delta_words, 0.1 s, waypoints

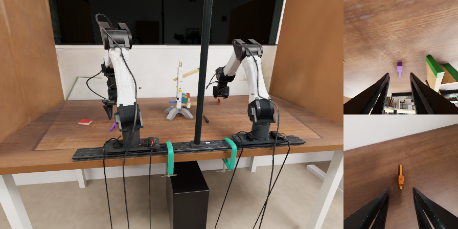R 331 333 1208, 13 70 70, 98 0 -19, 46. L -281 333 830, -3 97 -23, 100 2 -7, 42. Camera 378, 0 36 93, 100 0 0

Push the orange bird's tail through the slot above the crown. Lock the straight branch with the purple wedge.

R right 1 down 10 away 15 tipnear 1 close 1 L left 1 down 6 near 9 tipaway 2 tipright 1 open 1
